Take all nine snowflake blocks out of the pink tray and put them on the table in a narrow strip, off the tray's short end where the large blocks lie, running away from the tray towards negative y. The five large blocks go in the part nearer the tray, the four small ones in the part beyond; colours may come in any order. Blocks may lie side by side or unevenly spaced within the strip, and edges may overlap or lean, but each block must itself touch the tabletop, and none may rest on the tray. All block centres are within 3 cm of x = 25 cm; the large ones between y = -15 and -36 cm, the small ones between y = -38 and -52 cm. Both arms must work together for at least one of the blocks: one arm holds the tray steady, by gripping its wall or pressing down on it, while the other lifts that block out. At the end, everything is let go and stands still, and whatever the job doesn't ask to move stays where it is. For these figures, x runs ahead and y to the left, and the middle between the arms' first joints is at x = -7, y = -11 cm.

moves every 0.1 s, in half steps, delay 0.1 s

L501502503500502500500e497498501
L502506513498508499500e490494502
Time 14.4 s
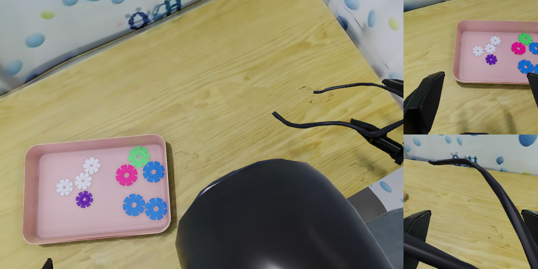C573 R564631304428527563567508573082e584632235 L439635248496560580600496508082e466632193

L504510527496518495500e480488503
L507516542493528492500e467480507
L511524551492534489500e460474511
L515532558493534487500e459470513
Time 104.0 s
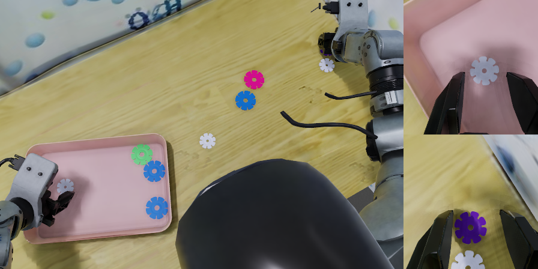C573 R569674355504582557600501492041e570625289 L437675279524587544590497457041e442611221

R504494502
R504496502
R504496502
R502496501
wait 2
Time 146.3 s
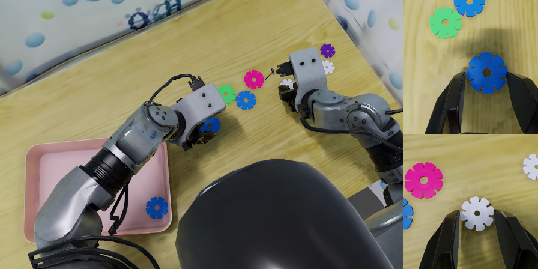C573 R546672330483577561597502523029e579635269 L506671309553582523546495411040e460621260

R541498526501514498500 L516510522
R539498525501516498500 L516510522
R541500526502516496500 L517508523503498504500
R537498524502514496500 L514508521
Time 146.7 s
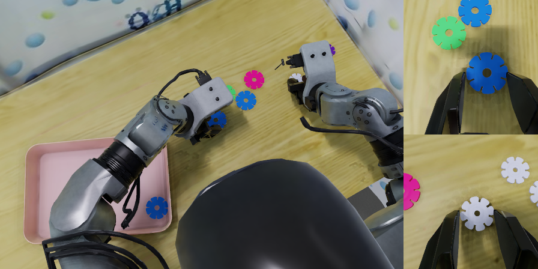C573 R550672333487577562599503517029e580634270 L509673311553581524548495412040e463622262

R538504522502514496500 L513512518503496504500
R538508522502514496500 L513514518
R533508519504510497500 L510512515
R523508512504506497500 L503514508
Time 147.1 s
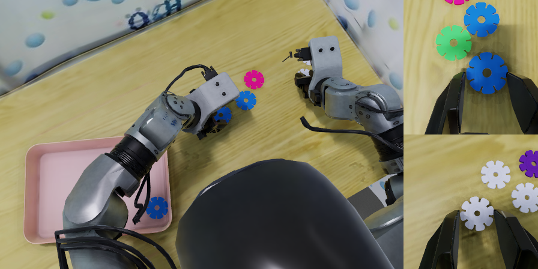C573 R554673336492578563599502510029e579634271 L511674314552582526550496413040e467623264

R514510507 L503516504
R512512504 L502516501
R511514501 L503516499
R511508501499502497514 L505508498499502502514
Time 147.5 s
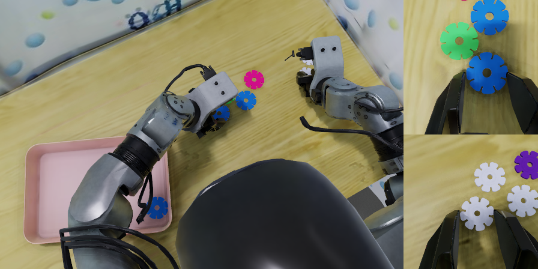C573 R555675337493577564600502509029e579634271 L511676316551582527551497414040e468623264

R509504500499502497512 L504506497499502502511
R510504498499502497506 L504504497499502502506
R510504498 L505504496
R510504498 L505504496
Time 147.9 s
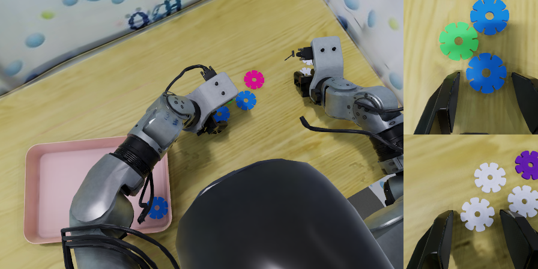C573 R555675337493576564600503508041e579634271 L511677316551582527551497414051e468624264

R510504498 L504504497
R510500498 L499492493499504502500
R508496497 L494480490
R506492497 L497472489500506500500
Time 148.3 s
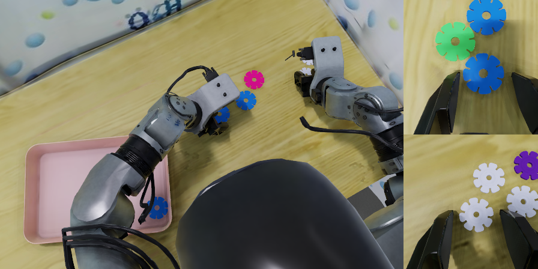C573 R556675337493576564600502508041e579634271 L511676314550583526549497413051e467623264

R502488496 L490476485501508498500
R498486499 L488480480501510498500
R497482501504498502500 L486484475501512498500
R497482501 L490486472501514498500
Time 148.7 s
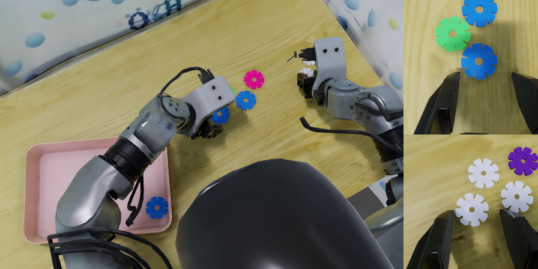C573 R557675336495577563600501508041e580634271 L508674312551583524546498411051e464622263

R497480501 L488488471501514498500
R496480503505500503500 L488490471501514498500
R497482501 L488490471501514498500
R496482503 L488490471499512497500
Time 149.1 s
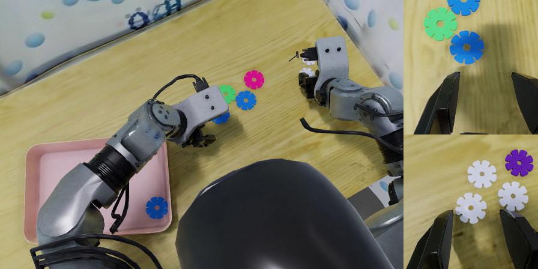C573 R557673335495577564600500508041e580634270 L505672306553583519538497407051e458620260

R495482502 L487490473499512497500
R496482500505500503500 L485490472501512498500
R496482500506498501500 L485490472501514498500
R497482501506500501500 L485490472501514498500
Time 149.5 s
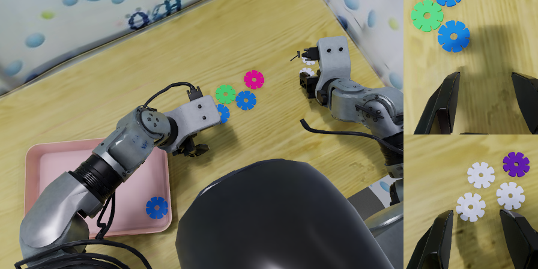C573 R557671335495576565600500508041e581634269 L502670301555582515531496405051e454618256

R495482502505500503500 L485490472501514498500
R496482500 L485490472501512498500
R495482497 L485492472501512498500e484500476
R496484498505498503500 L486492475501512498500
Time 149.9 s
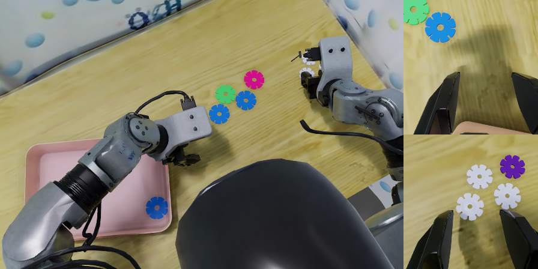C573 R557669334495575566600500508041e582634268 L499669296556582510524496403051e451617253

R496484498 L484488478503512499500
R497482501505500503500 L483486480504512500500
R496478503506500501500 L484488476503512499500
R497482501 L484490471501512498500
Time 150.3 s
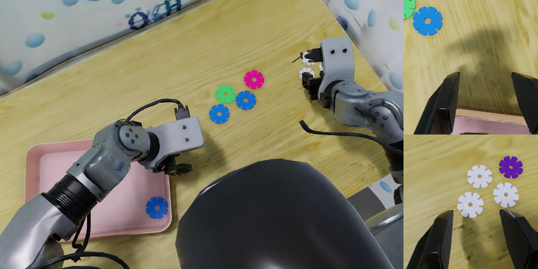C573 R557668333494574567600501508041e582634267 L497668292557582508518497402051e449616250

R496484498504498502500 L484492471501514498500
R496484498505500503500 L484492471501514498500
R498482499 L484490471501514498500
R496482500 L484492474500512500500
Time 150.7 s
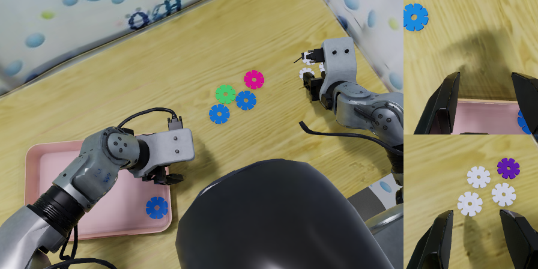C573 R558666333495573568600500508041e583634266 L493666287558582503509497400051e446614245

R496484498505498503500 L484492474500512500500
R496484498 L484494471500512500500
R496482498e497504496 L482494470501512498500
R497480501 L484496471501512498500
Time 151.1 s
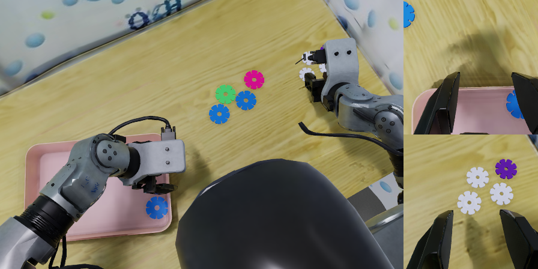C573 R558664332494572569600500508041e583634266 L490665283557582499503497400051e444612242

R498482499506500501500 L484496471501512498500
R496482498 L482494470500512500500
R496484498 L482494470498512499500
R496484500 L484498471498512499500
